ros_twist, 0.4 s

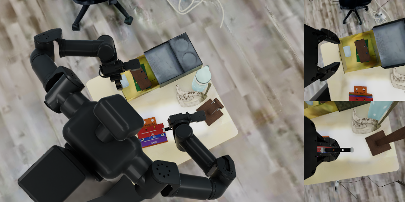R 275 -128 82, 0 0 -100, -53 -85 0, 16. L 246 251 107, 4 -3 -100, -54 -84 0, 77. Camera 9 -213 1981, 14 14 -98, 69 -72 0

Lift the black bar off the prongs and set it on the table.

right_twist: {linear: {x: 0.050, y: -0.048, z: -0.080}, angular: {x: 0.00, y: 0.00, z: 0.00}}
right_gripper: {position: 0.004}
left_twist: {linear: {x: 0.000, y: 0.000, z: 0.000}, angular: {x: 0.00, y: 0.00, z: 0.00}}
left_gripper: {position: 0.078}
